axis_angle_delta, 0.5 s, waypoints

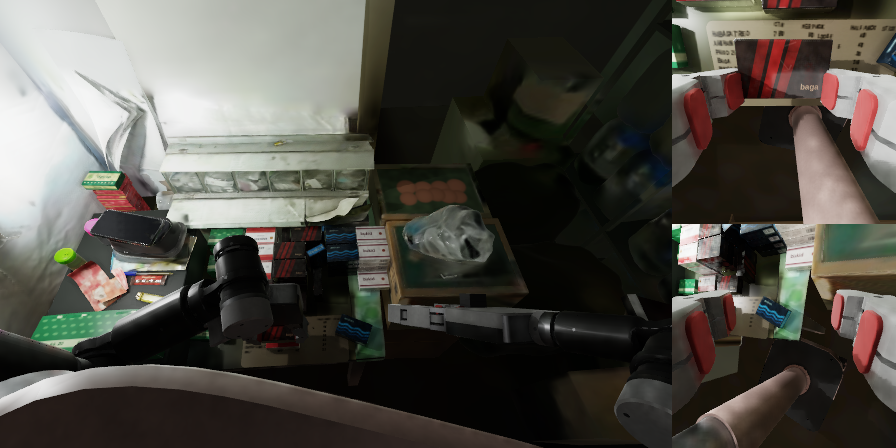R 351 -102 209, 28 51 -82, 32 -85 -42, 106. L 272 199 76, 0 0 -100, 22 -98 0, 75. Base. Head 12 54. Camera 79 17 878, 56 12 -82, 21 -98 0

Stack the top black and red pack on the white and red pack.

right position: 0.0 0.0 0.0; rotation: -0.54 0.41 -0.74 0.3; gripper: 10.6
left position: -0.2 -0.2 -1.0; gripper: 7.5
base: 0.0 0.0 0.0
